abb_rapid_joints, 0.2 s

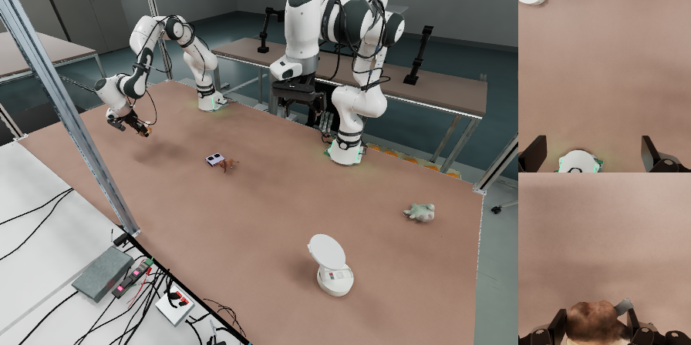R joints 4 31 2 -99 2 112 5, 569 -463 93, -31 1 -95, 1 -100 -1, 62. L joints -4 -4 -2 -93 0 80 -17, 486 482 467, -19 1 -98, 18 -98 -4, 89. Camera 1178 814 892, -60 -44 -66, -59 81 0
T_ROB_R: MoveAbsJ [3.7,30.6,1.8,-99.3,1.9,112.2,4.5], vmax, fine, tool0;
T_ROB_R: g_MoveTo 62.1;
T_ROB_L: MoveAbsJ [-4.1,-3.8,-2.2,-92.8,0.0,80.2,-16.8], vmax, fine, tool0;
T_ROB_L: g_MoveTo 89.4;

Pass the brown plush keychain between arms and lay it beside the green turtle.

T_ROB_R: MoveAbsJ [6.1,25.3,2.3,-103.7,5.0,111.7,14.3], vmax, fine, tool0;
T_ROB_R: g_MoveTo 22.6;
T_ROB_L: MoveAbsJ [-5.5,-2.7,-4.0,-94.1,-3.7,80.8,-29.0], vmax, fine, tool0;
